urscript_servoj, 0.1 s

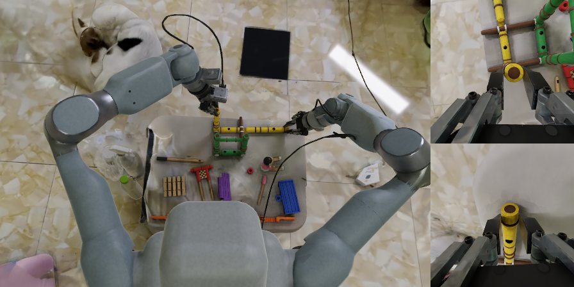R joints 42 44 -121 73 -126 -15 39, 531 -290 15, 13 47 -88, -99 1 -14, 22. L joints -46 -70 93 -74 -58 24 58, 534 -19 175, -5 -33 -94, -99 17 0, 22. Camera -4 -2 1285, 35 -1 -94, -1 -100 0
servoj([0.7309, 0.7632, -2.1051, 1.2819, -2.1980, -0.2605, 0.6744]) # right
rq_move(198) # right
servoj([-0.8073, -1.2236, 1.6255, -1.2885, -1.0123, 0.4231, 1.0047]) # left
rq_move(199) # left

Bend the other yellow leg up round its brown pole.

servoj([0.7287, 0.7632, -2.1043, 1.2791, -2.1970, -0.2642, 0.6755]) # right
rq_move(228) # right
rq_move(228) # left
